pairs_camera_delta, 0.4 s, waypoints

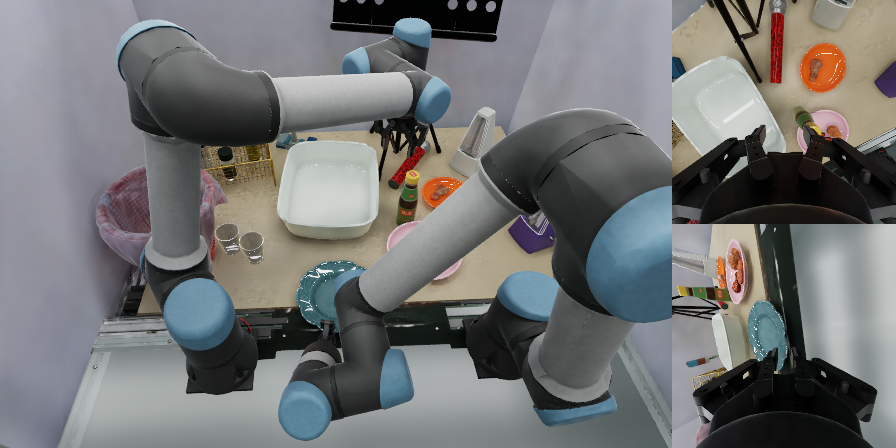R -14 242 861, 11 -8 99, -9 99 9, 22. L 156 -192 1030, 1 67 75, 86 37 -34, 58. Camera 867, -1 -67 -75

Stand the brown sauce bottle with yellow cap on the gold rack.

R: grip=-1 | L: position x=+38 y=+34 z=-29 rotation rx=+0.0 ry=+3.7 rz=+4.2 grip=-1
